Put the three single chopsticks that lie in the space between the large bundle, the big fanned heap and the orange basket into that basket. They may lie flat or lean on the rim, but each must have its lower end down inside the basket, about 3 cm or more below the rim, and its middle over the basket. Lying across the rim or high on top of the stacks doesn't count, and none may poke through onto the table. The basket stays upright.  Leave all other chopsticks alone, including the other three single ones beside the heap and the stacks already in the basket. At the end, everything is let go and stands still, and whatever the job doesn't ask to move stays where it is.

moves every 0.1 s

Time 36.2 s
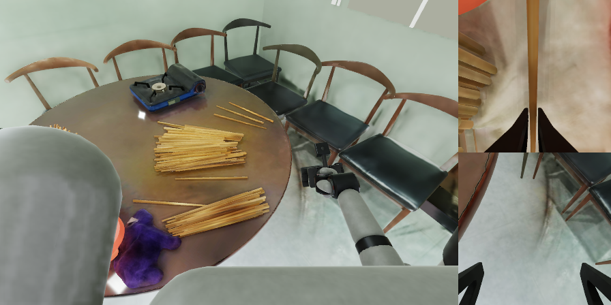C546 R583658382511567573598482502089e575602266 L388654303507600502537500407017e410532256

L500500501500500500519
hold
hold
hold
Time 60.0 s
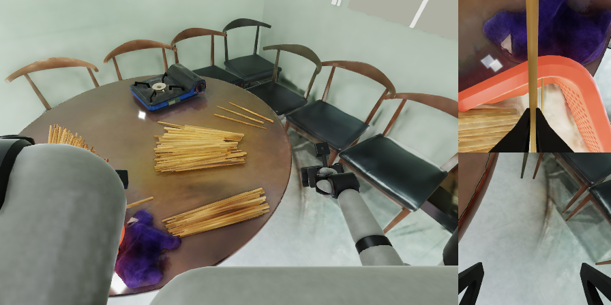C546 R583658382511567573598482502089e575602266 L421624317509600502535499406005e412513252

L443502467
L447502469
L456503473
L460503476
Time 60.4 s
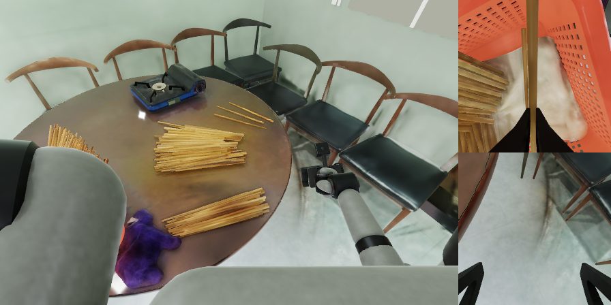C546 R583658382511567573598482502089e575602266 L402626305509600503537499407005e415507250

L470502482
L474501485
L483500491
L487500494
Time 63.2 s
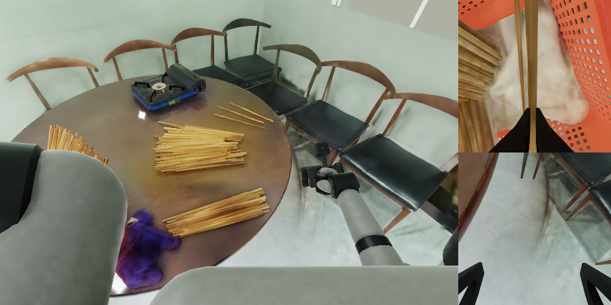C546 R583658382511567573598482502089e575602266 L393628299507600503536500407005e415508250

L500523500
L501534501
L502540500
L503538502
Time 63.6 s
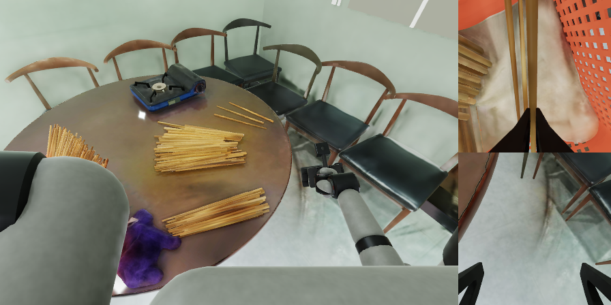C546 R583658382511567573598482502089e575602266 L393640298508600502536499407005e411517252

L501533502
L501529502
L501522503
L500517503
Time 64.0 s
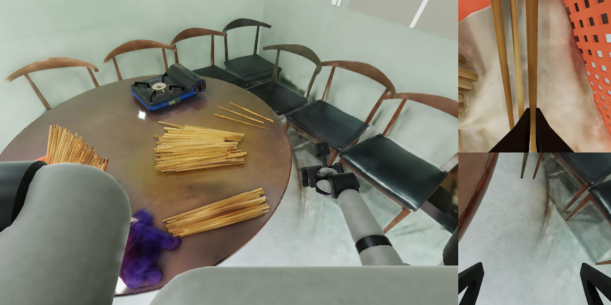C546 R583658382511567573598482502089e575602266 L393651298508600502536499407005e409527253

L500511503
L499506502
L499502503
L498500504
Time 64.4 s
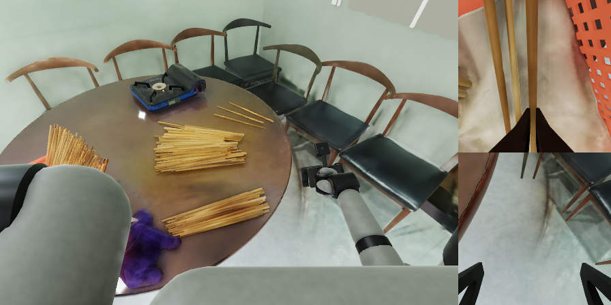C546 R583658382511567573598482502089e575602266 L393654298509600502536499407005e409529254

L498499503
L498499503
L498499503
L498499503
L499499502
L499499502
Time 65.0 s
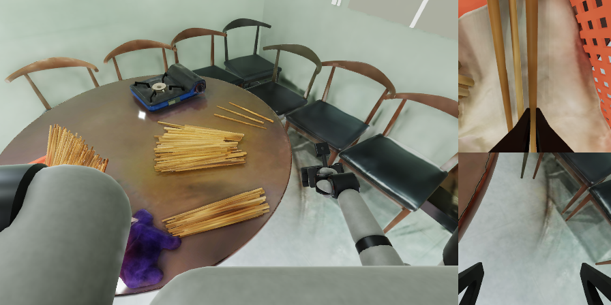C546 R583658382511567573598482502089e575602266 L393654298508600502536499407005e409529254

L500499502
L499499502
hold
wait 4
L500499500500500500530
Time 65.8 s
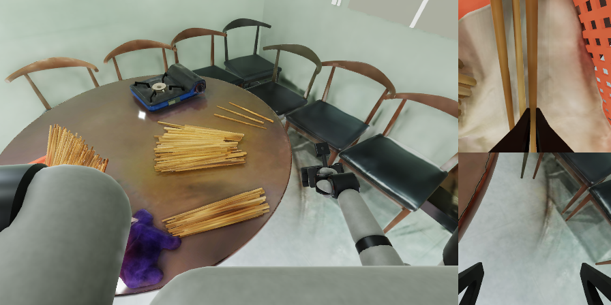C546 R583658382511567573598482502089e575602266 L393654298508600503536500407008e409530254

L500499500500500500530
L500499500500500500524
L500499500500500500505
hold
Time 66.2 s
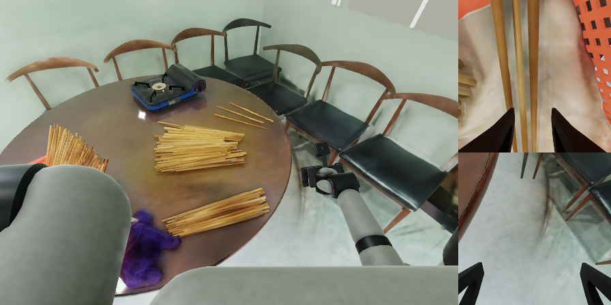C546 R583658382511567573598482502089e575602266 L393654298508600503536500407034e409529254

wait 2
L500495500
L500490500
L501479499
L501467500
L500454500
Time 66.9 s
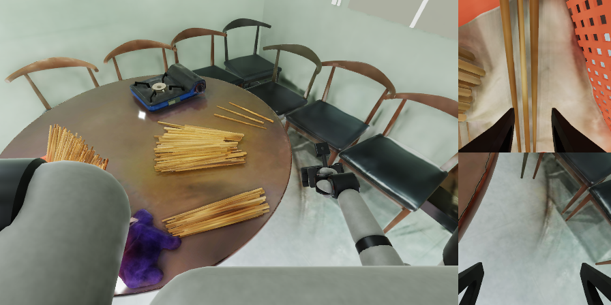C546 R583658382511567573598482502089e575602266 L393645299507600503536500407034e410522253

L500445501
L503444502
L506446503
L516457504
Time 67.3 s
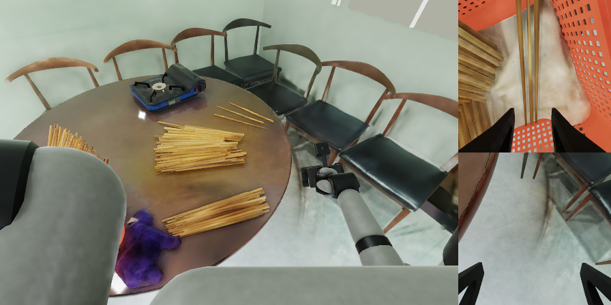C546 R583658382511567573598482502089e575602266 L394625300507600503536500407034e415507249

L520465506
L521478506
L521487505
L515493503
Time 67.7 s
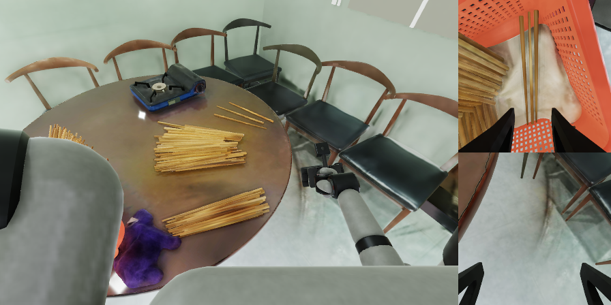C546 R583658382511567573598482502089e575602266 L401618303507600503536500407034e418501246

L511495502
L505497500
L503497500
L502498500
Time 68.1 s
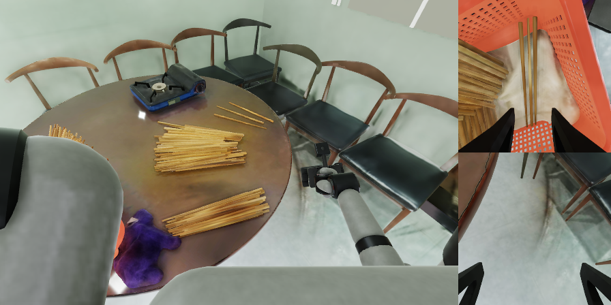C546 R583658382511567573598482502089e575602266 L403618303507600503536500407034e418500246

L502498500
L502498500
L502498500
L502498500
L502498500
L502498500
L502498500
L501498500
hold
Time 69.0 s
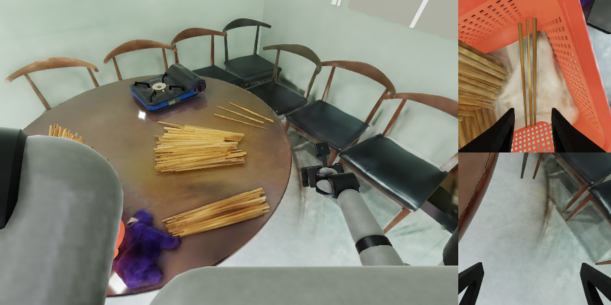C546 R583658382511567573598482502089e575602266 L403617303508600503536500407034e418500246

hold
hold
hold
hold
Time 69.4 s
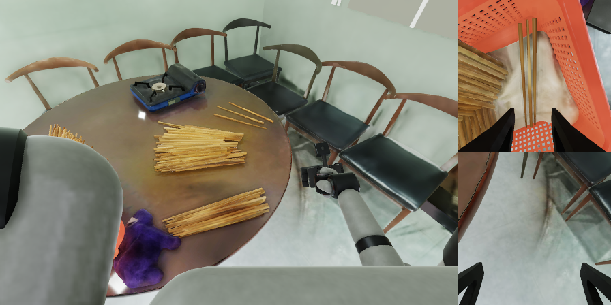C546 R583658382511567573598482502089e575602266 L403617303508600503536500407034e418500246

hold
hold
hold
hold
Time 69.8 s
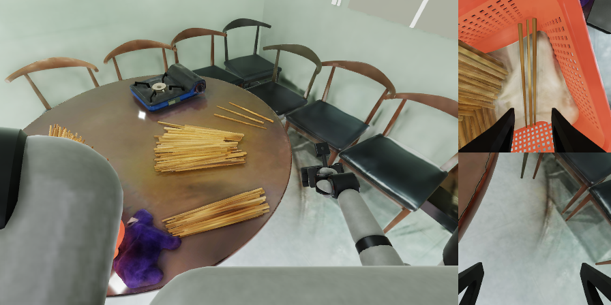C546 R583658382511567573598482502089e575602266 L403617303508600503536500407034e418500246

hold
hold
hold
hold
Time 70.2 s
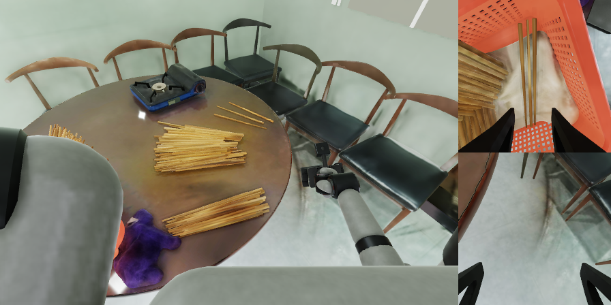C546 R583658382511567573598482502089e575602266 L403617303508600503536500407034e418500246

done
